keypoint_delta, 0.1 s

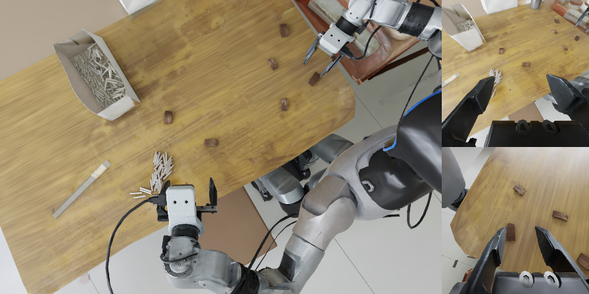R 237 696 317, -43 72 -54, -77 2 64, 47. L -71 597 14, -1 60 80, 100 -2 3, 82. Camera 742, -1 99 15, 100 1 0

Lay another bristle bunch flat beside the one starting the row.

R506500497505493491494491491 L500500500
